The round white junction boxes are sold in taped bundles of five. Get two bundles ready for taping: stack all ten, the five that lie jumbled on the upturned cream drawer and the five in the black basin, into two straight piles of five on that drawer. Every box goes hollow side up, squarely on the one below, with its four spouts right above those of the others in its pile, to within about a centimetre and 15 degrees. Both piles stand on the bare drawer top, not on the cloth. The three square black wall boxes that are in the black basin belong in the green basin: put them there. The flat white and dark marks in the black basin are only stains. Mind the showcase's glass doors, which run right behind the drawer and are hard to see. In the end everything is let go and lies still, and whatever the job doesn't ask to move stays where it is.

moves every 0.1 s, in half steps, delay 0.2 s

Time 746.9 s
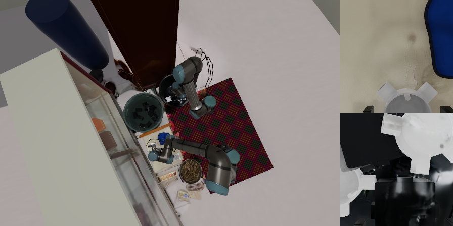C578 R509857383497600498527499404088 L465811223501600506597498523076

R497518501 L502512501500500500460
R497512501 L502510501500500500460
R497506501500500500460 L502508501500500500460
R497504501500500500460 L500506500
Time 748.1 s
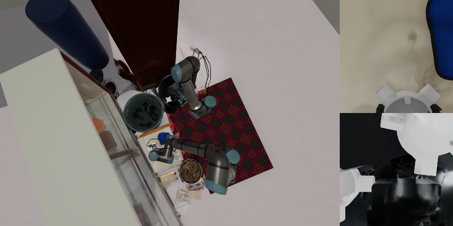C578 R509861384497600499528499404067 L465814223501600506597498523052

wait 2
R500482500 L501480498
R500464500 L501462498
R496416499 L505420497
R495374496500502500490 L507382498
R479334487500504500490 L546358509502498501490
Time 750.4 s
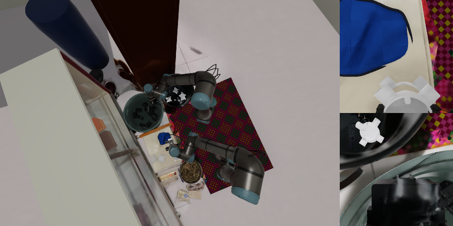C578 R449800349499600500509500400067 L503801234499600508595498530052

R297480375500512500490
R316476387500510500490
R334474397500508500490
R371478420500506500490
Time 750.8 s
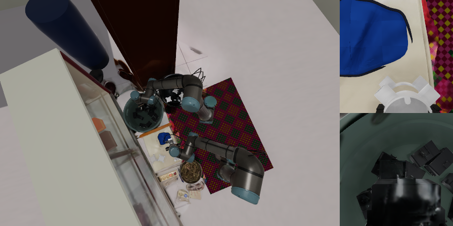C578 R424800334500600500503500400067 L503801234499600508595498530052

R400480438
R438486459
R464492476
R481496487
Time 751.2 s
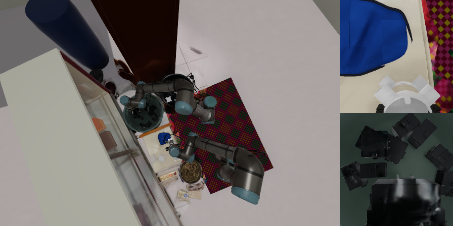C578 R407797324500600500501500400067 L503801233499600508595498530052

R492498493
R495498496
hold
hold
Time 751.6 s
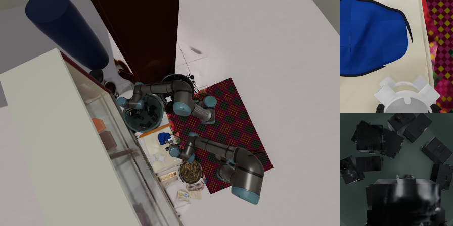C578 R403796321500600500500500400067 L503801233499600508595498530052

hold
hold
hold
R512510508 L499506504497502501490
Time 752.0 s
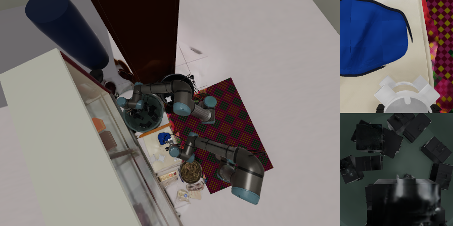C578 R403796321500600500500500400067 L503801234499600508595498530052

R523520514 L496514507495502503490
R551548531 L495520509495502503490
R575568548497500501490 L498528508
R605594564 L501526504
R628614578494500504490 L501524503
R641626584494500504490 L502518501497500501525
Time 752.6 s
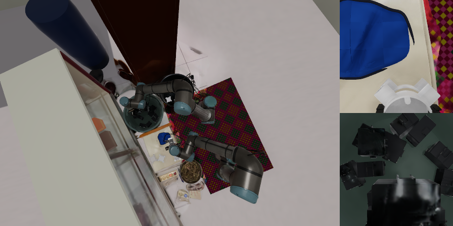C578 R408801324500600500500500400067 L502802234498600506596500529052

R647630586494500504490 L502514501500500500525
R624634570494500504490 L502510501500500500525
R600638556496500505490 L502508501500500500525
R566624536 L503488499500500500524
